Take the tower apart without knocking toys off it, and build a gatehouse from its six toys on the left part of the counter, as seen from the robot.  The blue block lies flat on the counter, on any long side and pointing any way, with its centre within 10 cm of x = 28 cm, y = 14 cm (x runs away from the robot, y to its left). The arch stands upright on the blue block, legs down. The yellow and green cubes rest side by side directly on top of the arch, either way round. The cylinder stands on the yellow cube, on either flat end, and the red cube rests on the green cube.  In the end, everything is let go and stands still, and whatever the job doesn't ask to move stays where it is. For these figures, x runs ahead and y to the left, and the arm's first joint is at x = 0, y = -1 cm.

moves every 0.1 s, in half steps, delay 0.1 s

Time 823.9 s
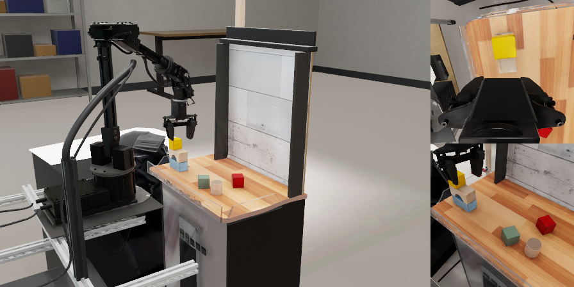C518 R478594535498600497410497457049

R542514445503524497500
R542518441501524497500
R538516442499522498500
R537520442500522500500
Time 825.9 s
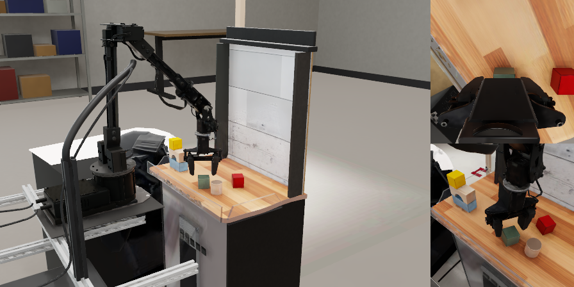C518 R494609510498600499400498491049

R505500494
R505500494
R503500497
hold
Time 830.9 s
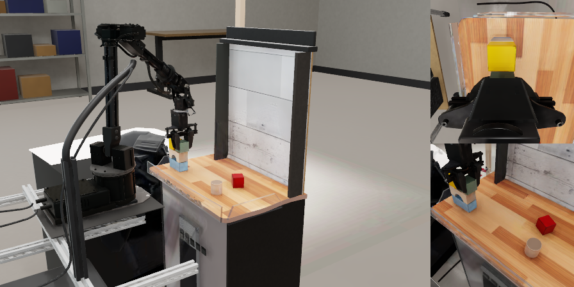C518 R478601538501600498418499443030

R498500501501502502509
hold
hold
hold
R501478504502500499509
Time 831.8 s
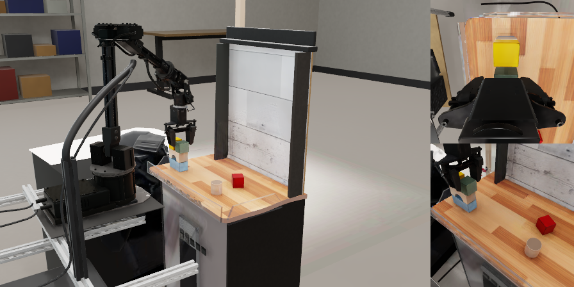C518 R478596537499600497417497445048

R537482442500526500500
R528494447498522501500
R531504446500520500500
R538514442502520499500
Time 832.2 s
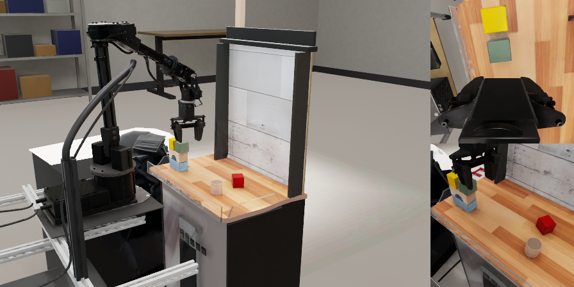C518 R484593529499600498410498456048

R542516441501520497500
R541518443502522499500
R540522439500522500500
R537524438499522503500
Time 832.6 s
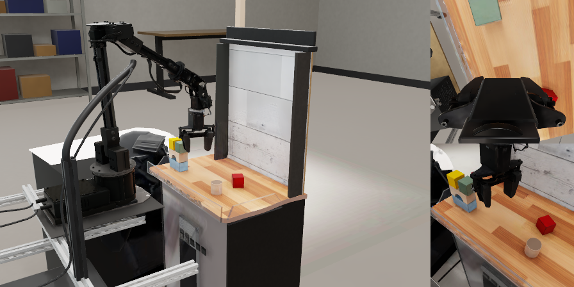C518 R491596518499600499405498467048

R537524438499522503500
R538524440500522500500
R533522446501520502500
R522514462501514502500
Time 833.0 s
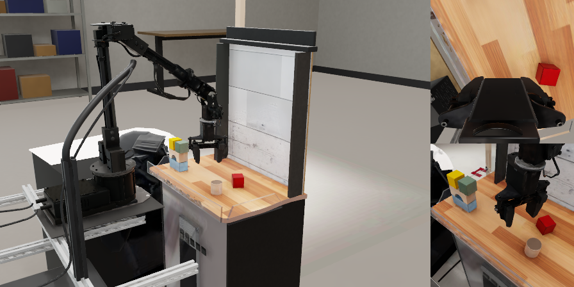C518 R499601506498600500402498481048

R516516472500512500500
R516516476500512500500
R511518476501512502500
R511514480500510500500
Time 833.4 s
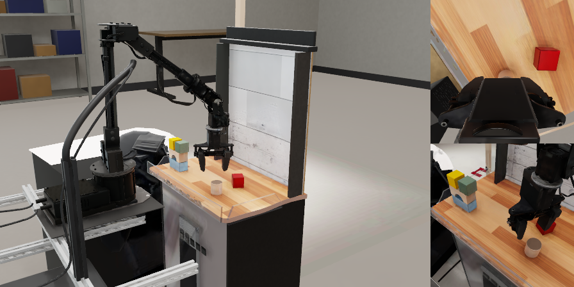C518 R502603502498600500401498487048

R506510486500506500500
R505510490
R503514491498500501500
R501516491496498499500
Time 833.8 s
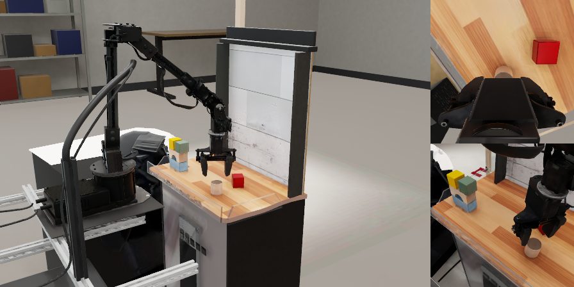C518 R503606500499600500400499490048

R500516492
R500510494
R500506494
R503502495
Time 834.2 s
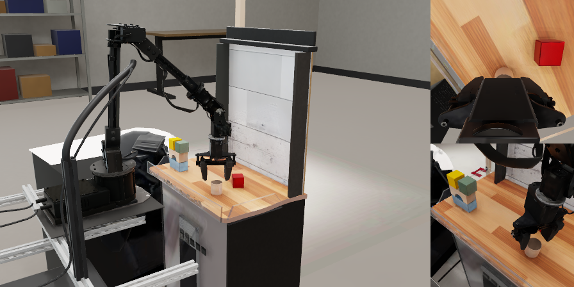C518 R503608500498600500400498490048

R502500493
R503500495
R503500495
R501500496
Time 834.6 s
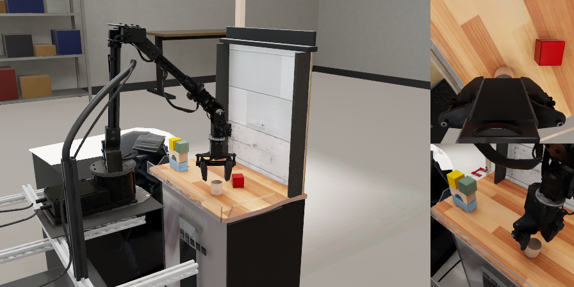C518 R503608500498600499400498490048

hold
hold
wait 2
R500510500
R500518500
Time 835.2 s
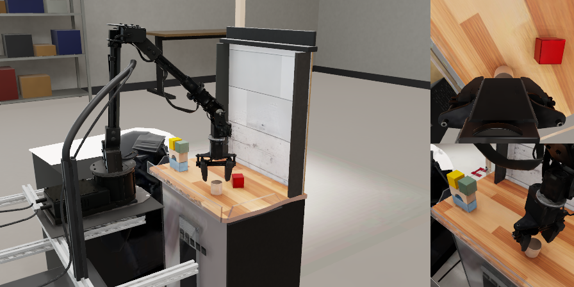C518 R503608499499600499400499490048

R497524499
R497526499
R499524498
R497522499
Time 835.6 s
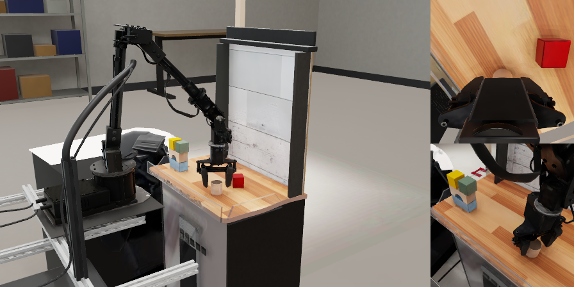C518 R503613499500600499400499490048

R498512501498500501460
R498504501499500503460
R499500503500500500466
R498502501500500500472
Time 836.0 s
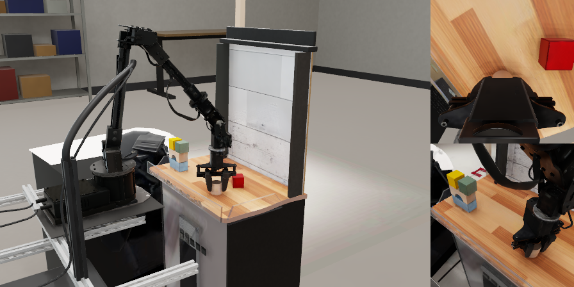C518 R503615499499600498401499490028

R501500502500500500472
R499500503500500500472
R503480503501500497490
R510460505
R497442524501490497490
R483432541503480495490
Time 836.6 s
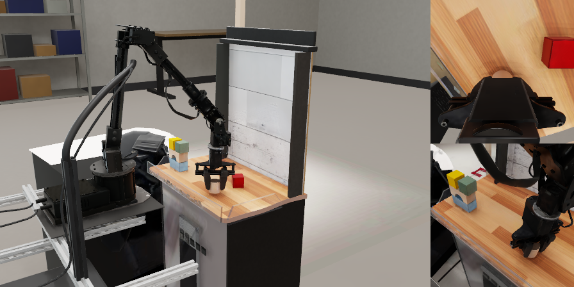C518 R502612499497600498401496489028

R476438556503480495490
R469450562501486496490
R470460560501490496490
R468462560501484497490
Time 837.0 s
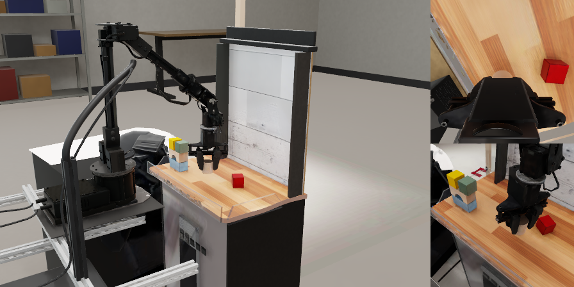C518 R496602509499600498402498480028

R465462561501482497490
R468466558501482497490
R467466561501482497490
R463466562501482497490
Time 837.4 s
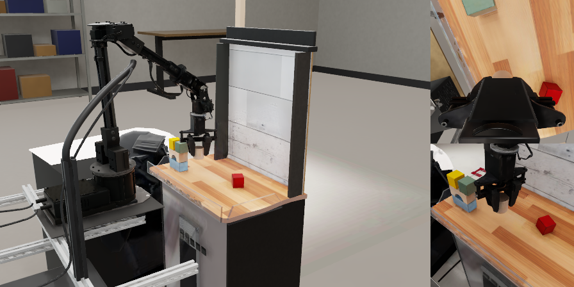C518 R490597519499600497405498470028

R464466559501482497490
R462468560500482500490
R460472561498482501490
R463476556498484501490
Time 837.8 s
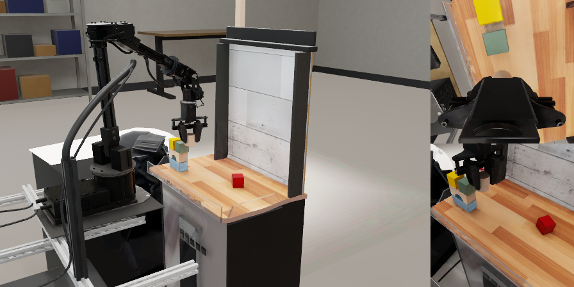C518 R484591529500600498408499461028

R461478556498482501490
R463482556498482501490
R466484551500484500490
R477490528500490500490
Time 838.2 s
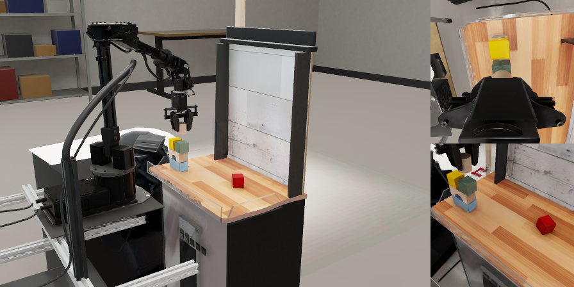C518 R478587540501600498413500451028

R484504522500492500490
R486512523500494500490
R487512525502494499490
R491506519
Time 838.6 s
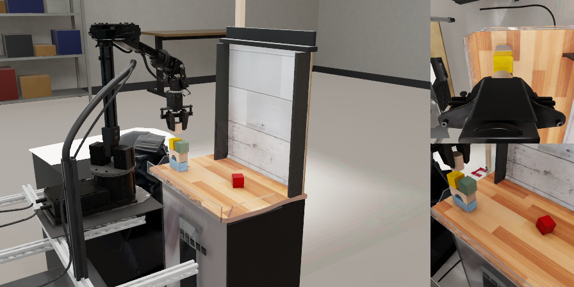C518 R475589544501600496416499446028

R493506511
R494508506503500501490
R492512502
R494512502501502502490
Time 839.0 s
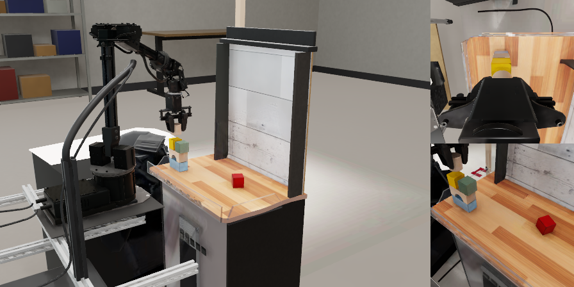C518 R474590546502600499417501445028

R492514500
R492512500499500503490
R492506500
R494502502
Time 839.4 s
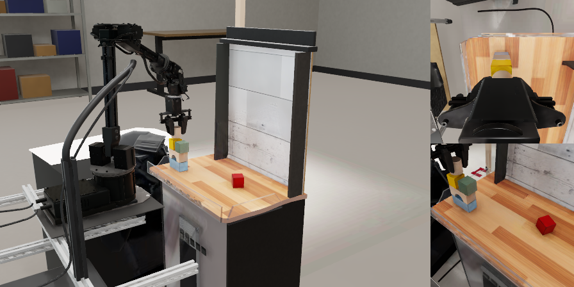C518 R474592545501600498417500445028

R494500502
R494500502
R494500502
R496500501
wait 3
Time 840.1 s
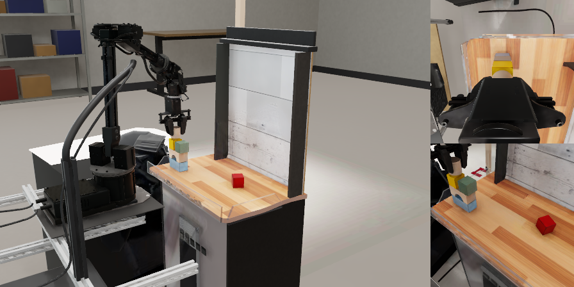C518 R473592546501600498417499445028

R499504503
R497506505
R497508503
R498510501
R500508500501500502514
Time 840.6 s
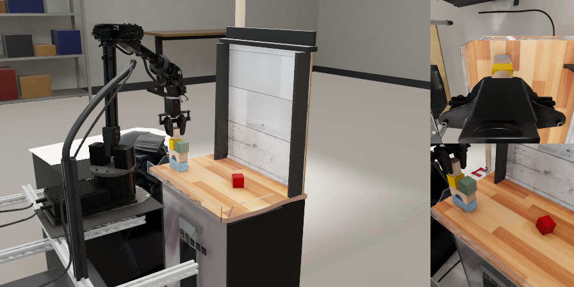C518 R473593546501600498417500445028

R500504500501500502513
R499502498498500501510
hold
hold
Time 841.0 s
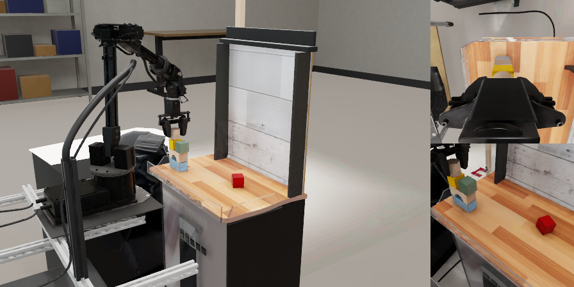C518 R473594546500600498417499445040

hold
R503476501502500499509
R502452506504498499509
R511432496504504499505
R524418490506512498500
R539442471504520499500
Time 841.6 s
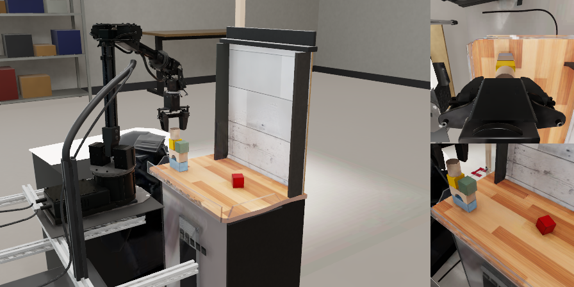C518 R473587546499600496416497445048

R553472454500528500500
R558504450498522501500
R559522454500514500500
R559532454498510501500
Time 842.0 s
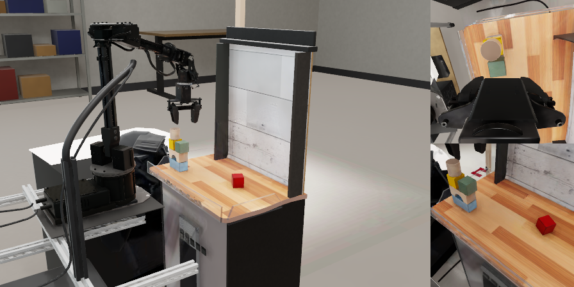C518 R482583539498600498410498457048

R539520471500508500500
R539520469499510498500
R549528462500512500500
R557532453500516500500
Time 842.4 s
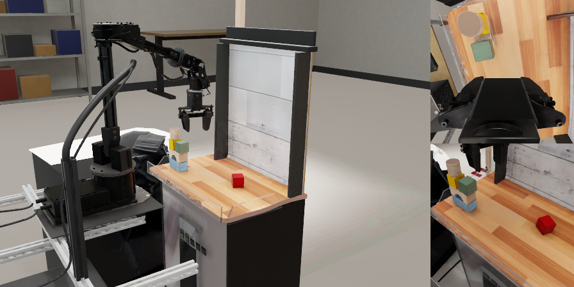C518 R490587533499600499407499462048

R538520467500510500500
R536522468500510500500
R547528462500512500500
R554534452498516501500
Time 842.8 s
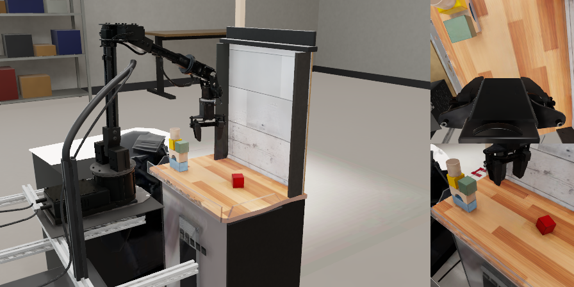C518 R498591526499600499405499469048

R534522468500510500500
R537520470500510500500
R550524466501512497500
R559528461501514497500
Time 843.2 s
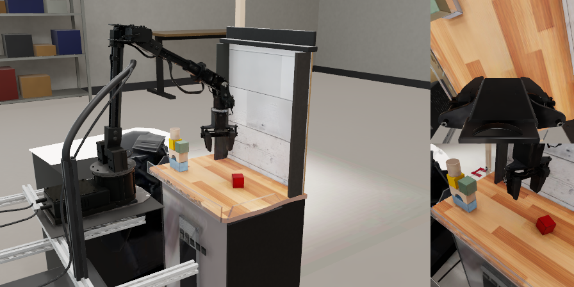C518 R507598519498600499403498478048

R541518470502510499500
R533518477501508497500
R529520480501508497500
R528520481502508499500
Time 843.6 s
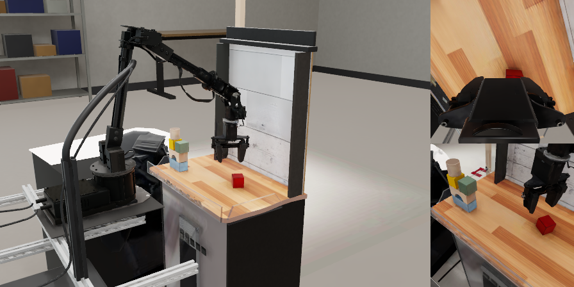C518 R512602514498600499401498483048

R526516483501506497500
R520510490
R510510493
R506510494499500498500
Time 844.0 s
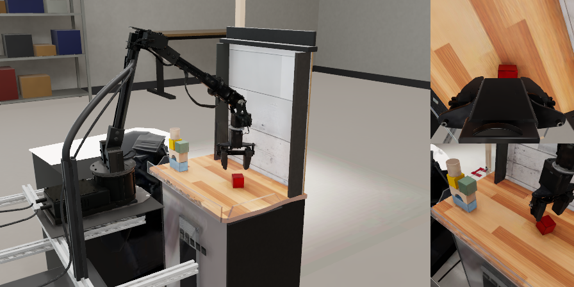C518 R515605512498600499401498487048

R505512494498500501500
R504514492498498501500
R504514492
R504512492497498499500
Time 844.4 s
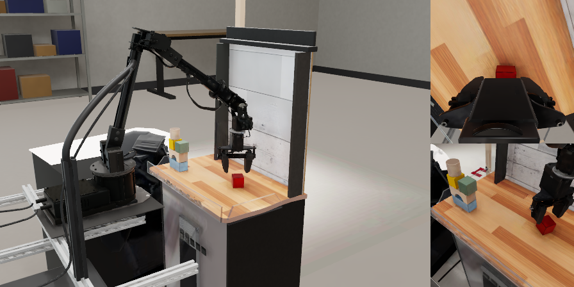C518 R516608511498600499401498487048

R503506495
R503502495
R503500495
R503500495
R503500495
R503500495
R503500497
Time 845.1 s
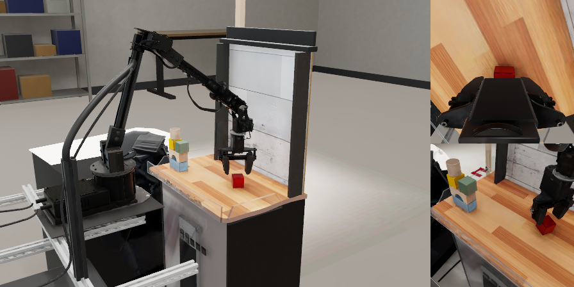C518 R516608511498600499401498487048

hold
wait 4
R500510500
R497518499
R499524498
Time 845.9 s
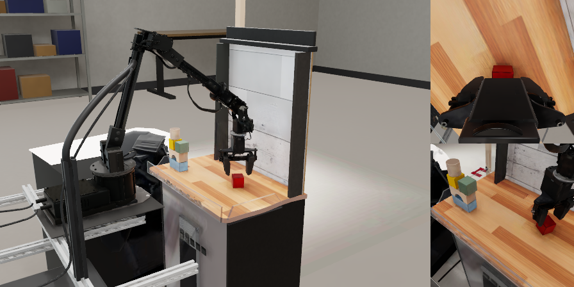C518 R517609511500600499401499486048

R499528498
R497526499
R496522499
R498512501498500501460
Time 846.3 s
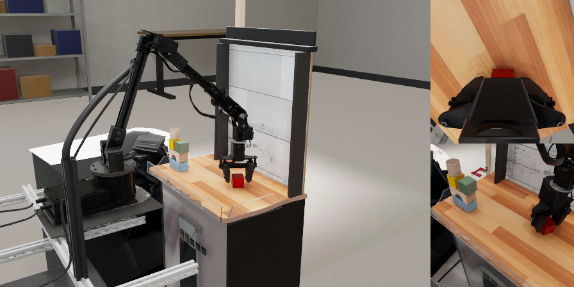C518 R517614511499600499401499486048

R498506501500500500460
R498502501500500500466
R499502503501500502472
R501500502500502500473
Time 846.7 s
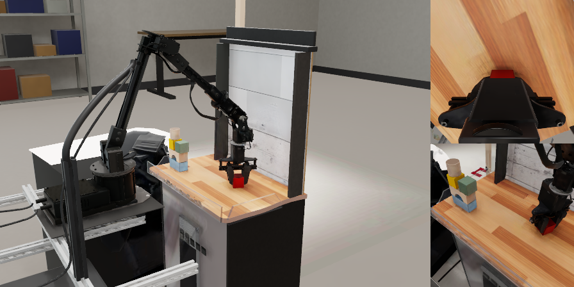C518 R517615510499600498401499486028

R499502503500502500473
R503480503502500499490
R508458506503500497490
R485442519501492497490
R459434530500484500490
R449440539500480500490
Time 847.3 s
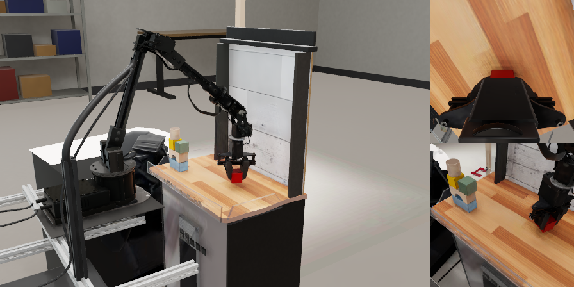C518 R515610511499600498401498484028

R443452545500476500490
R447460539500478500490
R447462539499482498490
R442464541499488498490
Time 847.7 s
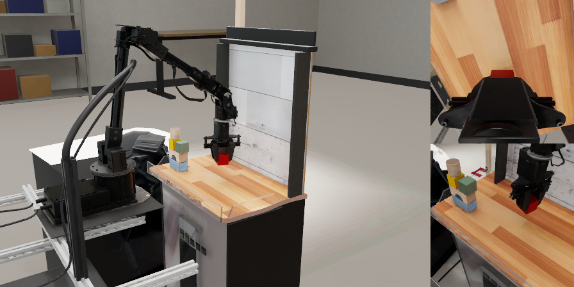C518 R504601519499600498405498469028

R445468540499490498490
R443468539500484500490
R439468538498482501490
R442468537500482500490
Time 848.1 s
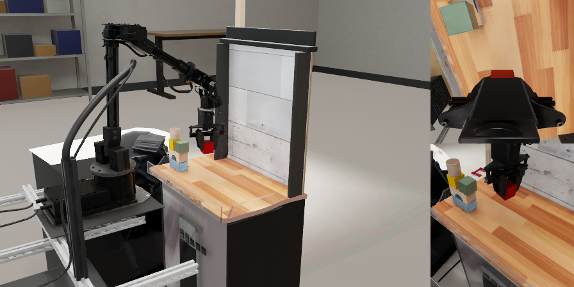C518 R495596526499600497407499462028

R445468540501480497490
R450466543501482497490
R456468541501484497490
R472478525503490497490
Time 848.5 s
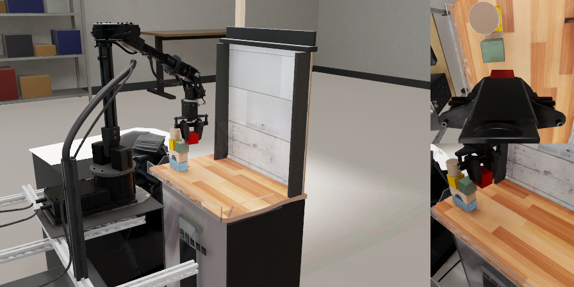C518 R485592533499600496413498451028

R475484520501490497490
R473488521502488499490
R476490518502490499490
R485500513
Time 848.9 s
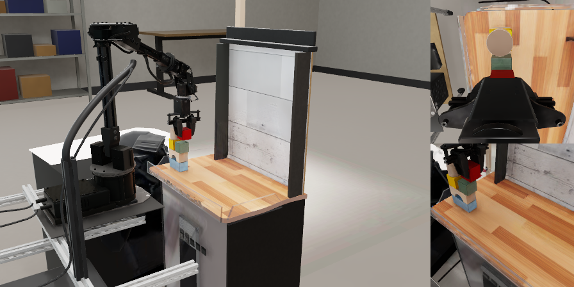C518 R480590536500600497417499445028

R492506507501500502490
R495508504
R497510505
R495510506
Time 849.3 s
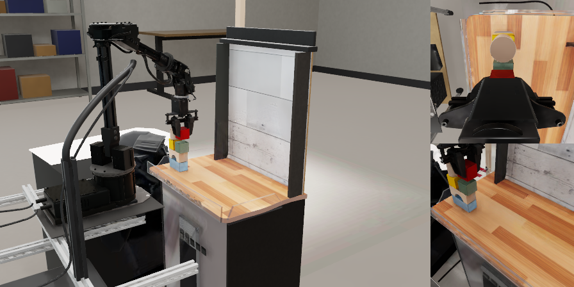C518 R479590537501600498418500443028

R494512502499502503490
R494512502
R495506504
R495500504
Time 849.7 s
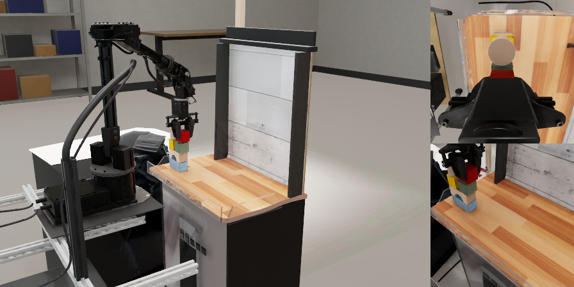C518 R479593537501600497418499443028

R495498504
R495498504
R495498504
R495498504
R496500501
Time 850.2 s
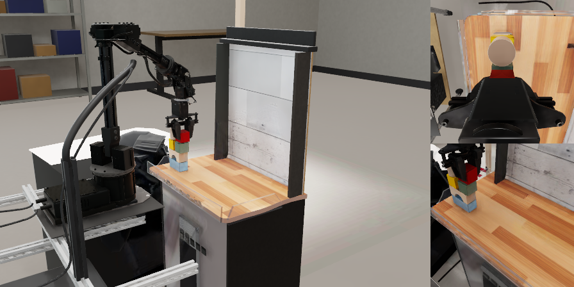C518 R479593538501600497417499444028

hold
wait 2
R502498506502500499490
R504498511504500499490
R504498511
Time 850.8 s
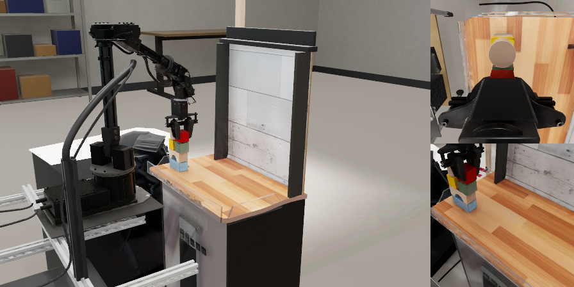C518 R479593538500600498417499444028

R502502506
R501502504502500499514
R501498504502500499513
R501498502502500499510
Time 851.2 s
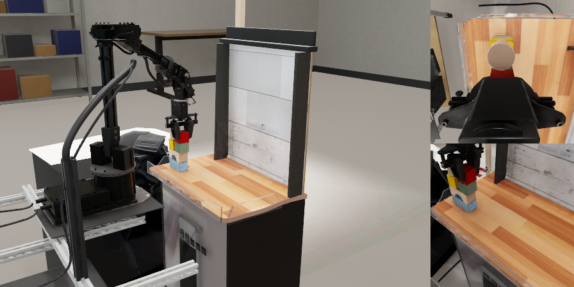C518 R479593538500600498417499444034

hold
hold
hold
R500486500500500500516
R497472499500500500516
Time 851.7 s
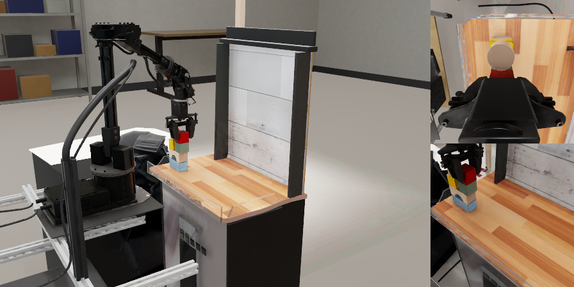C518 R479593538500600499417499444043

R497458497502498499509
R496448495
R497448478500504500500
R500454460498508501500
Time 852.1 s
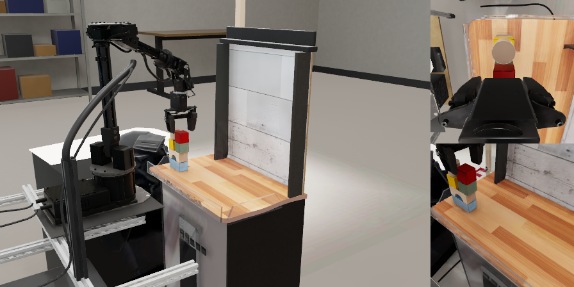C518 R477585537499600498417498444055

R500466458498502501500
R499476463500496500500
R499488475
R500496485
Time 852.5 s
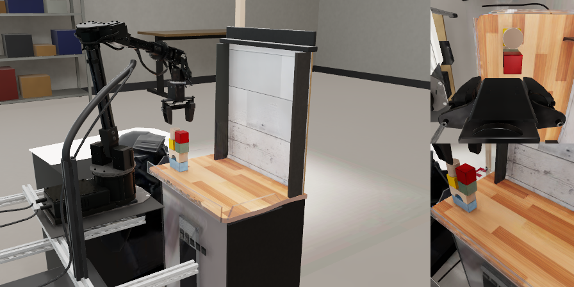C518 R477580533500600500417500444055

R501500491
R501500491
R501500491
R501500491
R502500493
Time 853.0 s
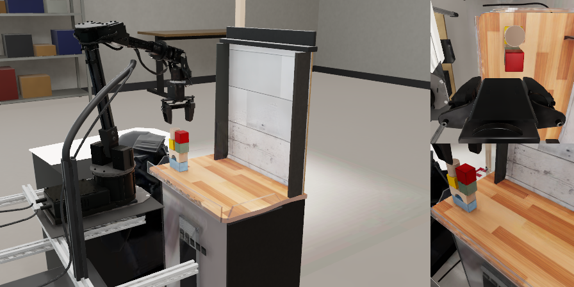C518 R477579532500600499417499444055

R501502496
hold
hold
hold
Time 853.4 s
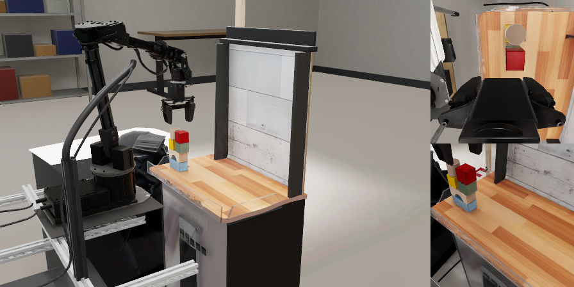C518 R477580532499600499417499444055

hold
hold
hold
hold
